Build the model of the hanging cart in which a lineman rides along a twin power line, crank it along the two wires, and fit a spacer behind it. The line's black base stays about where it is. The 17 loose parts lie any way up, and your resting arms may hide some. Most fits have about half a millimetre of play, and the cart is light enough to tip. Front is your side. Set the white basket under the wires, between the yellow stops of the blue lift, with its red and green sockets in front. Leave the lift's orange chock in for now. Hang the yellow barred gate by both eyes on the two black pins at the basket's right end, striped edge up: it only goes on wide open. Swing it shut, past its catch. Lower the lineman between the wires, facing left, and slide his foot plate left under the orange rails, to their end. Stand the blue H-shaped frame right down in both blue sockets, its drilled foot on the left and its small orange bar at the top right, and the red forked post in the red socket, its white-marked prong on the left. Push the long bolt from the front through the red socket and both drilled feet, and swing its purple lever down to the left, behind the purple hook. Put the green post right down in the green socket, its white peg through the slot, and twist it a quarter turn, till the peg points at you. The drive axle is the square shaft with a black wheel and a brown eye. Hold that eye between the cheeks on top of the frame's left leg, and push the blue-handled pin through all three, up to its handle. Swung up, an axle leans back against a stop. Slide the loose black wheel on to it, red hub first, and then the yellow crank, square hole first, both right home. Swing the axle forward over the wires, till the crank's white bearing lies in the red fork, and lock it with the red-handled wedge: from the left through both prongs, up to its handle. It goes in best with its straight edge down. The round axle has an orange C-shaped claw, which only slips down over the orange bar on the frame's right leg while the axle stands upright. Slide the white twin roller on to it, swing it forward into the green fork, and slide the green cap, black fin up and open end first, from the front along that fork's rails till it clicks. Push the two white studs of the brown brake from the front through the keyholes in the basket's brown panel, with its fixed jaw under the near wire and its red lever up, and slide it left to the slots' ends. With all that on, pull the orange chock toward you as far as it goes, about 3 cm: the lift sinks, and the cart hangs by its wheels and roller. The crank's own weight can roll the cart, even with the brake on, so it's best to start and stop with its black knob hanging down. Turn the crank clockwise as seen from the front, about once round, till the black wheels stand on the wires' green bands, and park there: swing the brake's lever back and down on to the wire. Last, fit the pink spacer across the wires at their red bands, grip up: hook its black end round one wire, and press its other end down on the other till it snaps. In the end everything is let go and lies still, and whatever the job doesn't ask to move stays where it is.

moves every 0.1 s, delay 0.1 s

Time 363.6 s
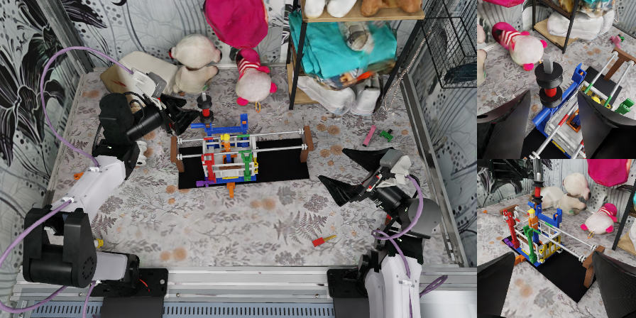C561 R551678345427482566567500574089 L467678389574509566567487427054

hold
L494505500494494499500
L488509499488488497500
L475515488478478493500
L464519479470469490500
L454524468464461487500
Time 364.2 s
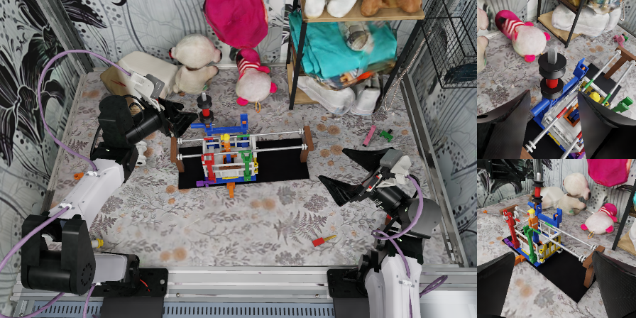C561 R551678345427482566567500574089 L464681386568514572573479435054

L449528463461456485500
L447536459459454484500
L446543457458453484500
L446547455459451484500
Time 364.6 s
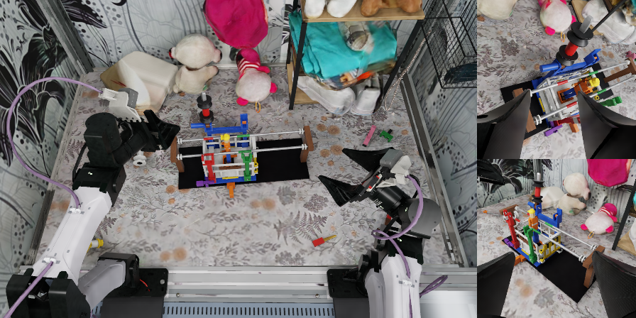C561 R551678345427482566567500574089 L451683375542531586585455474054

L447548452461451484500
L447547450463450486500
L447545448465449487500
L447544448467448489507
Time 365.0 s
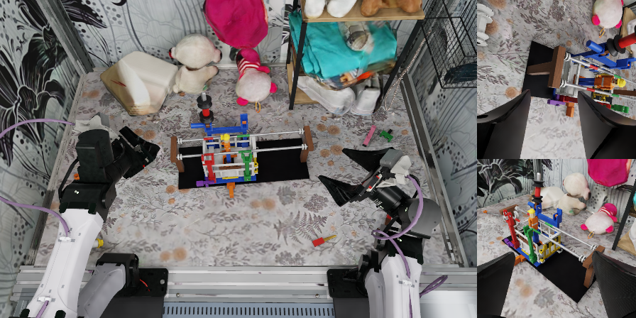C561 R551678345427482566567500574089 L435694360507558581575443534054

L447540447469448490507
L446536447472448493508
L446533446473448495500
L446532446475448498506
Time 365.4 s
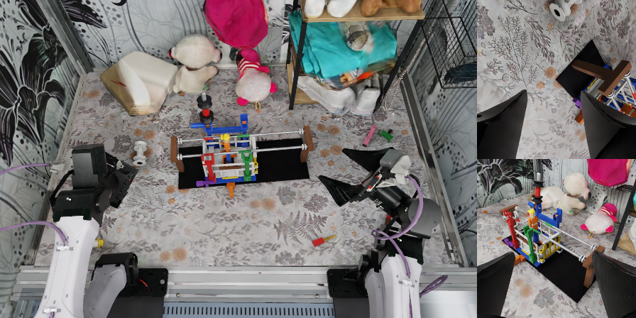C561 R551678345427482566567500574089 L422705347483577561547452574062

L445532446476448500500
L443535445475449504505
L442540442473450506500
L448542442472455506500
